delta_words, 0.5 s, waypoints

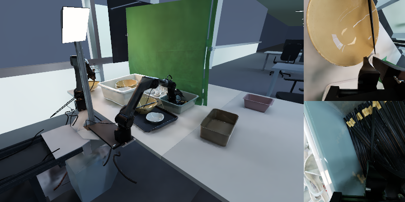R 177 545 1157, 13 92 37, 40 30 -87, 16. L -631 432 1570, 11 87 49, 26 -50 83, 17. Camera 572, 0 40 91, 100 -1 0

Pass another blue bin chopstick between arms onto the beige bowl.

R left 3 up 15 tipleft 1 close 16 L right 79 up 27 near 35 tipaway 3 cw 13 open 3
